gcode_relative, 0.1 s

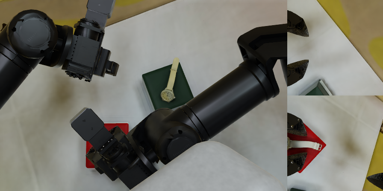R 284 72 96, 39 18 -90, 41 -91 0, 39. L 457 28 125, 20 -5 -98, -59 -81 -8, 55. Camera 159 15 1013, 21 -8 -97, -34 -94 0

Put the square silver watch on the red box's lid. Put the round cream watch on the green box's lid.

T1 G91 G1 X-1.2 Y-1.3 Z9.8 A-0.3 B0.0 C-0.1 S42.0
T2 G91 G1 X0.6 Y0.6 Z0.4 A0.0 B0.0 C0.0 S55.3
